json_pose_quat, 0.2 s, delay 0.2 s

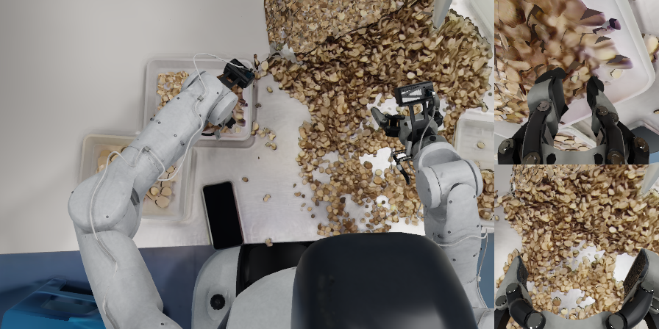R 459 -240 193, 80 12 -59, 18 -98 4, 120. L 482 159 27, 6 -6 -100, -66 -75 0, 24. Camera 195 105 1275, 13 -1 -99, -4 -100 0
{"right": {"position": [0.459, -0.240, 0.193], "rotation": [0.025, -0.887, -0.087, -0.452], "gripper": 0.120}, "left": {"position": [0.482, 0.159, 0.027], "rotation": [0.015, 0.934, -0.355, 0.040], "gripper": 0.024}}

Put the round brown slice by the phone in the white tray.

{"left": {"position": [0.479, 0.160, 0.038], "rotation": [0.015, 0.934, -0.354, 0.039], "gripper": 0.025}}
